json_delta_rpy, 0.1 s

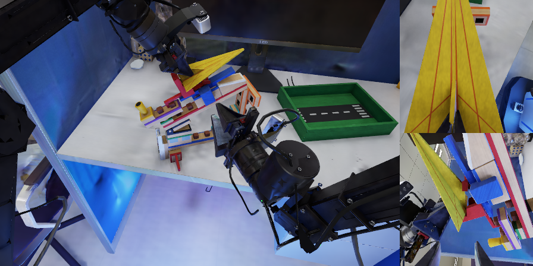R 315 -36 220, 88 46 16, 11 15 -98, 33. L 410 25 254, 17 -59 -79, -96 -29 1, 3. Camera -57 8 536, 71 -2 -71, 0 -100 3

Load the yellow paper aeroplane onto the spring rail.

{"right": {"grip": 0.39}, "left": {"position": {"x": -0.3, "y": -0.3, "z": 1.1}, "rotation": {"roll": 0.0, "pitch": -0.2, "yaw": -0.2}, "grip": 0.00}}
